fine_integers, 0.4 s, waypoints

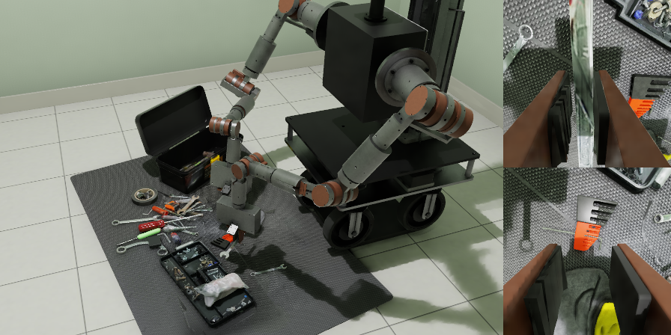R 416 -81 159, 16 18 -97, 74 -67 0, 25. L 432 68 123, 1 -3 -100, 67 -74 3, 12. Camera 871 1412 1381, -28 -78 -56, -94 34 0
41632,-8056,15905,-27628,-12250,-3422,2516,43238,6790,12300,29044,11215,46,1247

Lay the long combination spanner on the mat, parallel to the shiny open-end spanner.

45183,-18004,12519,-28453,-11828,-2031,2503,38313,5121,8204,30048,4352,119,0
